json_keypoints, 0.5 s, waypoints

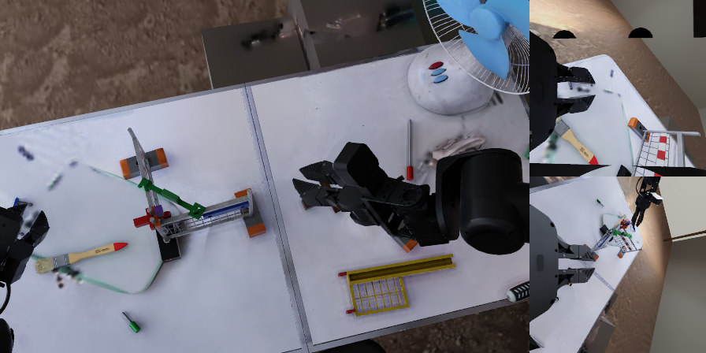R 425 -149 207, 58 43 -69, 60 -80 0, 18. L 576 360 63, 68 -17 -71, -58 -72 -39, 28. Camera 150 21 1112, 32 -11 -94, -33 -94 0
{"right": {"points": [355.7, -201.1, 289.4, 413.7, -133.8, 206.6, 436.5, -164.1, 206.6]}, "left": {"points": [494.3, 379.7, 147.7, 562.5, 342.2, 53.3, 590.3, 376.9, 71.9]}}

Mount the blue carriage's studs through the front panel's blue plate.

{"right": {"points": [355.8, -201.2, 289.6, 413.7, -133.8, 206.7, 436.6, -164.3, 206.7]}, "left": {"points": [530.1, 424.9, 156.8, 580.1, 391.2, 50.2, 601.8, 433.9, 57.9]}}
